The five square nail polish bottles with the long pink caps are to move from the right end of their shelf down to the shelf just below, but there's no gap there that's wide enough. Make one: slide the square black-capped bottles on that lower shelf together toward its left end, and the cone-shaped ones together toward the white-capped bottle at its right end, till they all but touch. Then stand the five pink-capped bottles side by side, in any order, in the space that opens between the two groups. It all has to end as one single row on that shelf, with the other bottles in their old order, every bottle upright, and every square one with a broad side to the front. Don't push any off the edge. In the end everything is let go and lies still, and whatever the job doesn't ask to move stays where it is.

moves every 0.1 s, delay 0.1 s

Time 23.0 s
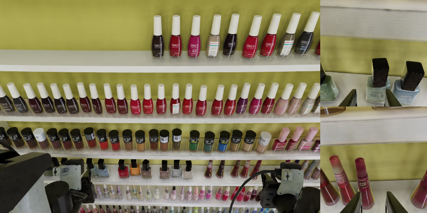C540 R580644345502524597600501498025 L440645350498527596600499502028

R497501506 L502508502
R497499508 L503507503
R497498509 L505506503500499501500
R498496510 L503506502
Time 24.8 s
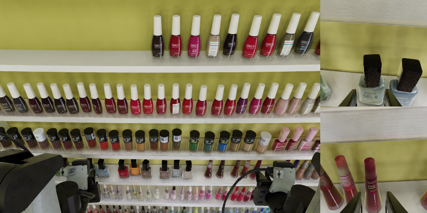C540 R577646347503524597600501496025 L442648352496527596600500504029

R498500526 L495501525
R498496523 L495497523500501500500
R499496513501500500500 L497494514
R499496507 L499495509502502500500
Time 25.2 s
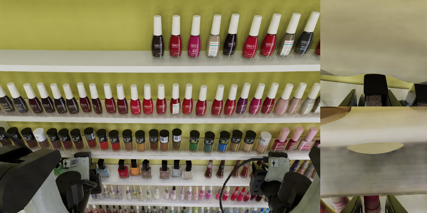C540 R577646356503525597600502497025 L441648359494528596600500506029

R499498502501500500483 L500497504501502500480
R499499502500500500483 L500497504501502500480
R503497501501499500493 L498497502501502500491
R508494500502498500494 L497495501502502500494
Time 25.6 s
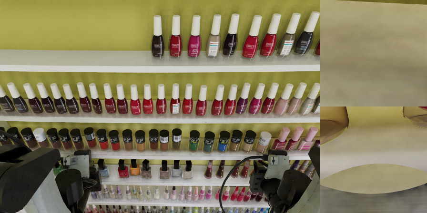C540 R577645357503525597600502496015 L441648360494527596600500506016

R514494499502498500494 L488497496501500500494
R519494498502497499495 L480501491500499501494
R523496498502498499504 L476506490497500501490
R522497498501497498490 L477508492496502501490
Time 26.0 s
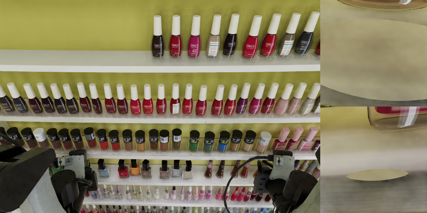C540 R581645356503524597600503496015 L437647359492525596600500508016

R521500499499497498490 L481507496496503500490
R522502499498497498504 L484507497497502500490
R522501499499497498500 L496504498498502500514
R521499499499498498500 L505501498499501499514
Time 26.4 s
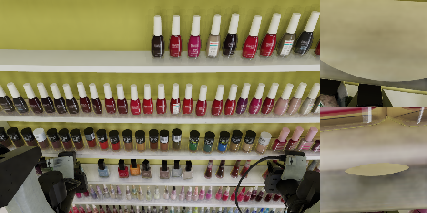C540 R588645356503524597600503496015 L430648359491527596600500509016

R509500499499498498514 L507489490502501500511
R498499499500498498511 L506476482504501500500
R493499498500499499506 L508468479505501500500
R497488488502499498500 L512469484505504500500
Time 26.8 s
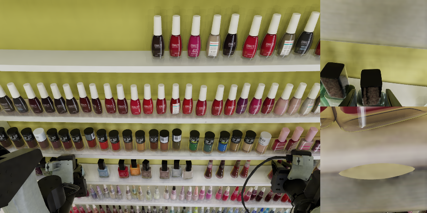C540 R593645356504525597600502495026 L431648355492527596600500508029

R500477478504498497500 L516476487503507500500
R502470472505498496500 L519488485499510500500
R495469476505499496500 L524501490497510500508
R486478478503501497500 L529512496496509499508
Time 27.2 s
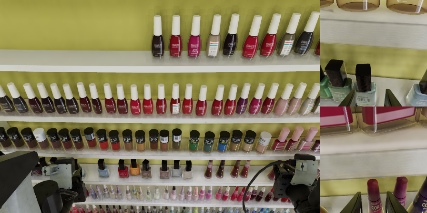C540 R591642351504523597600502496026 L433643350495526596600501505029

R477502483498500499500 L534512499497510499500
R473518489494499501500 L535512500497510499500
R479518494494499502500 L527506502499508499500
R479518493495500502500 L525506507501506499500
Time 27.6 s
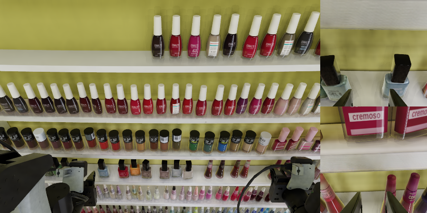C540 R585639347503521598600500497026 L444646349504529596600501495036

R477514493496501501500 L524509510501503499500
R482511493496501501500 L519507508
R484510493496501501500 L509501505
R487509493497502501500 L500499502
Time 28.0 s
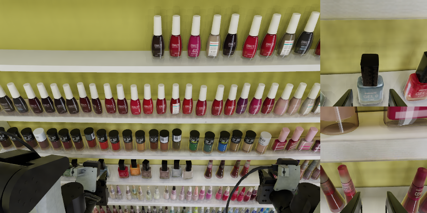C540 R578642347501523597600501499026 L451648351509528596599501490036

R484509494497502501500
R488509493497501501500
R492510495497502500500
R495510496497502500500
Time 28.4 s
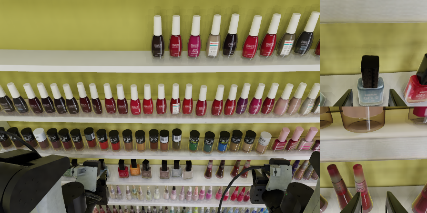C540 R573642347501523597600501498026 L451648351509527596600501491036

R493511498497501500500
R493509499
R493508501
R493505503
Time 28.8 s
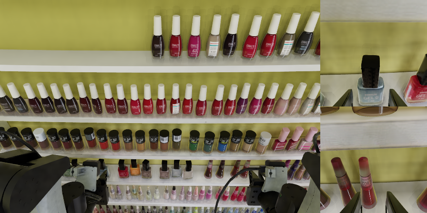C540 R571645347502525597600501497026 L451648351508528596600500491036

R495504503
R497503501
R499503500
R500502500
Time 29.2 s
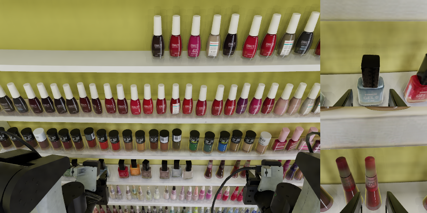C540 R570645348503525597600501497026 L451648351508528596600500491036

R499502500
R499502499
R499502499
R500502499
R500502499
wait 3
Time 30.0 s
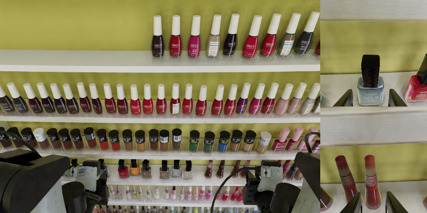C540 R570646348503526597600501497026 L451648351508528596600500491036

hold
R498502512 L499500510
R497504524498500501500 L498500520500501500500
R497501528 L498497523501501500494
R499495524 L498496520501501500494
R501494514502501500500 L498497512501501500491
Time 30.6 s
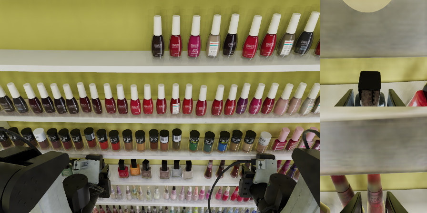C540 R569647355502528596600501497026 L452648357508528596600500492033

R501494508 L499496507502502500494
R500496504501500499483 L500497503501502500481
R500496504501500499483 L500498502501502500483
R504494503502499500492 L500497501502503500493
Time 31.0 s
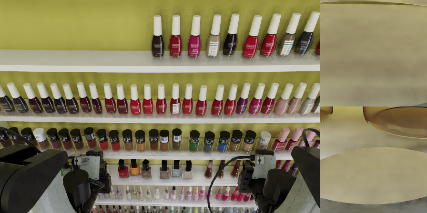C540 R569646357503527596600501497016 L451648359508527596600499492017

R509492502503498500494 L501496499502505500494
R515495496502498500494 L490498496502507501494
R520497491502497499494 L478500492501509502494
R525499488 L471506490498507502490
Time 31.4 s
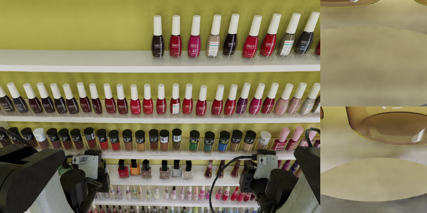C540 R571645357502525597600502497015 L449646360510525596599499489016

R525504485499497498490 L473509491496505502490
R524503492498497498490 L482506494498504501490
R524500499499497498504 L486505495498503501490
R523499501 L496504496499502500514
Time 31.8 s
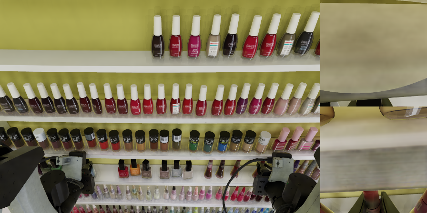C540 R580646354503525597600502496015 L440647359511526596599500488016

R523497503500499498490 L505502496499501500514
R511497501501499498514 L501490488502500501511
R500496500501499499511 L495477481504500501500
R495497500501499499507 L493468478506500501500
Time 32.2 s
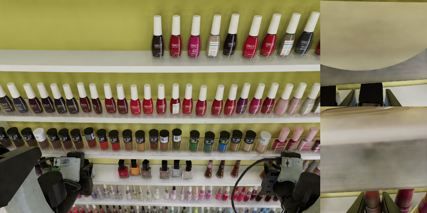C540 R585646354503526596600502496017 L439647358512527596599499488029

R499486490503499498500 L500472482505500502500
R501474480505499497500 L505485482501499502500
R503468473505499496500 L509496481497498502500
R497467479506500496500 L519505486497500501500
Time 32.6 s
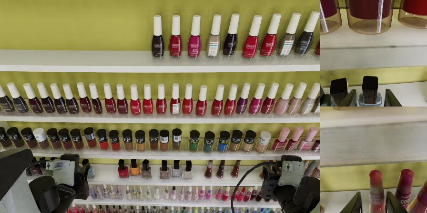C540 R584645350503525597600502496026 L439641351511524596599500488029

R493474482505501497500 L527513492496501500500
R490487484502501498500 L525519494496502499500
R483501490498500499510 L526519495496500499500
R476509497497499500510 L527516497
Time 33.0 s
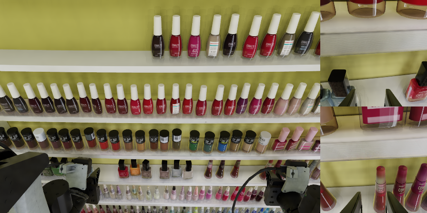C540 R582641344504523597600501496028 L449643349514527595599500485029

R479511499497499501505 L523509499499498500500
R479511498497500501500 L524509499500498500500
R481508498 L523511498
R484503499 L520511498
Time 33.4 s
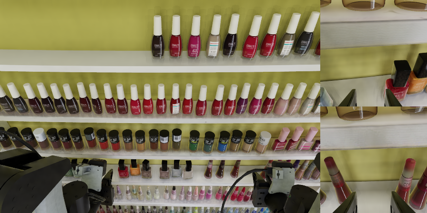C540 R573643345501526597600501499035 L459644349516526595599500484029

R484503498 L515511502500497500500
R486503498499503500500 L509514505500497500500
R485504498 L509516505
R491503497 L506513503
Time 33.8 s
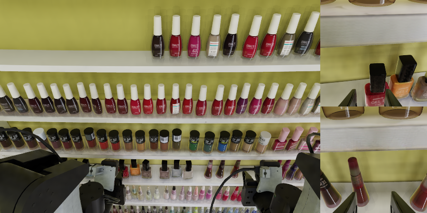C540 R567644346501526597600501499035 L465645350515524596599500484029

R495504499 L502510500
R497504501 L499510498
R495504502 L499511497
R495501505 L499511497
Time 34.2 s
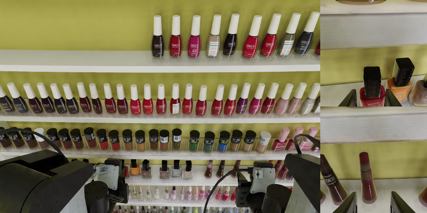C540 R563646346502527596600501498035 L467646352515523596599500485029

R495500506 L500510497
R495501506 L500508497
R496502504 L500504498
R498501503 L500502499
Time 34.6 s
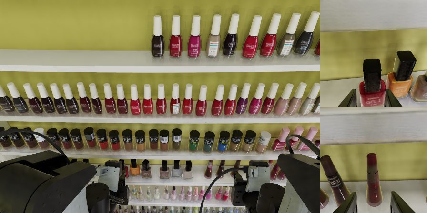C540 R561646348502527596600501498035 L467648351514525596599500485029

R501500502
R501500502
hold
hold
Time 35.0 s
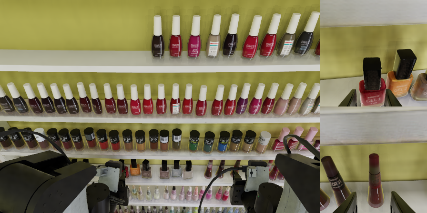C540 R561646348503526596600501497035 L467648351514525596599500485029

hold
hold
hold
hold
hold
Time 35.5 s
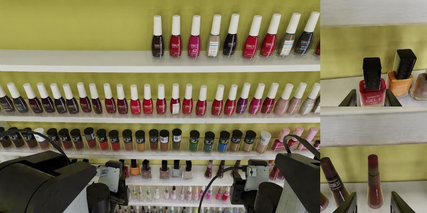C540 R561646348503526596600501497035 L467648351514525596599500485029

hold
R501502511 L499501509
R502504523498500500500 L498502518
R502500526499500500494 L499500523
R502493523502500500494 L499496522
R502492514502500500491 L498495516501501500496
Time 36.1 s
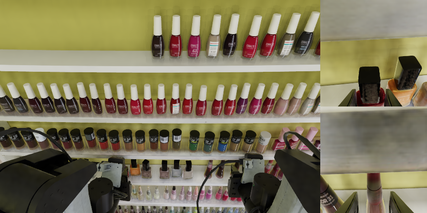C540 R561648354503529596600501497032 L468649355514526596599500486029

R502494508502500500494 L498495510
R502496503501500500482 L499495506501502500482
R502496503502500500484 L499495505501502500483
R504494501502499500493 L499494503502503500492
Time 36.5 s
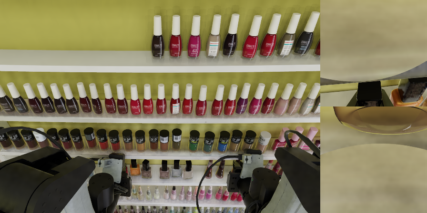C540 R561647357503528596600501497015 L468649358513526596599500486017

R506492501503498501494 L499493501503504500494
R514495494503497500494 L486494499503505500494
R521497488502497499490 L473496495502506501494
R529502484 L462501494500505502490
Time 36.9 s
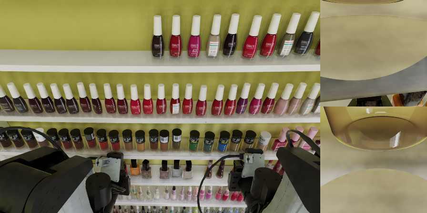C540 R563645358502525597600501497015 L466647358515523596599499485016

R530505483498497499504 L461502495500505502490
R527501492500497498500 L469501496500505502504
R525498498500497498490 L475503496499505502500
R522498500500497498490 L482503496498504501490
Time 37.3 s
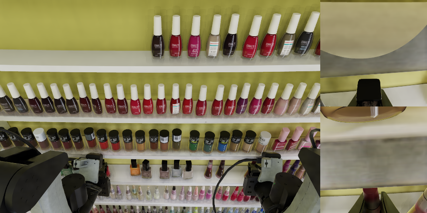C540 R573646354504526596600502496015 L451648358514524596599500486016

R522497502501498498504 L484503497498503501490
R511496500501499498514 L495502497499503501515
R499495499502499499511 L503500497499502500515
R498480486504499498505 L500483487502500501511
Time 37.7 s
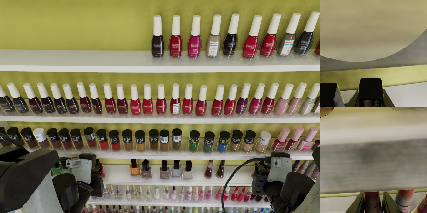C540 R579646355504526596600502495022 L448648358515525596599499484024

R502465471507499496500 L494466477504499502500
R495469467505500497500 L499465474503496501500
R488472474505502497500 L505467480503494500500
R480493485500501499507 L516488488501496500500
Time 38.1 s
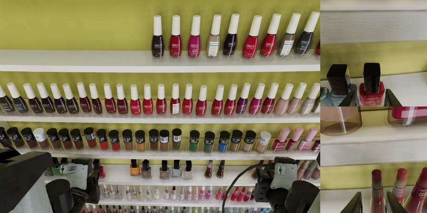C540 R577642348504524597600501496025 L447645351514527595599500486029

R472507492497499500507 L520503493499498500500
R473510497497499501505 L519509498499499500500
R471510497497500501500 L521509500500498500500
R469508498 L525504503502497499500
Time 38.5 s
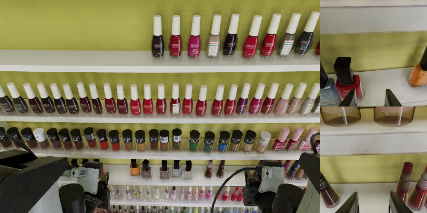C540 R568642345502525597600501498032 L455645347514528595599500486029

R465503500 L529498504504496499500
R468502501500503500500 L526497504505495499500
R482501502501504500500 L514498504503495499500
R490503505501505500500 L511498504503494499500
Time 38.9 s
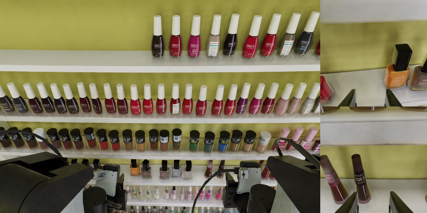C540 R553645346499527596600501501032 L467647347514527595599500486029

R495505508502505500500 L511496504504495499500
R492504508502503500500 L515498503503496500500
R495503506 L510499502502497500500
R499498503 L506499505502497500500
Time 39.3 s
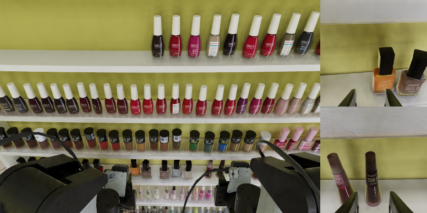C540 R549647348502527596600500498032 L472647347511524596599500488029

R502497502 L504502506
R502498501 L505504506
R501498500 L505503505
R501498500 L506503505
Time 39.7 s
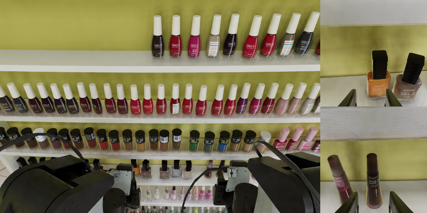C540 R549647349503526596600500497032 L474647349510523597599501490029

R501498500 L506503505499499500500
L505502505
L503500504
L501498503
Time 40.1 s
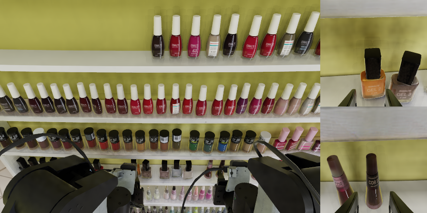C540 R549647349503526596600500497032 L476649350509524597600501490029

hold
hold
hold
hold
R502501512 L499500508
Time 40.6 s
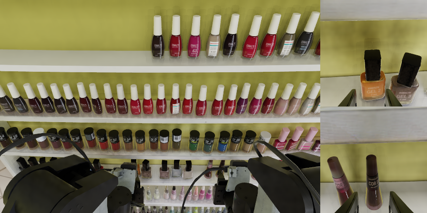C540 R549647349503526597600500497032 L476649350509524597600501491029

R504503525498500500500 L498500515499501499500
R504501529498500500496 L498500521
R504497525 L498499524499501500500
R504496515501499500492 L499496524
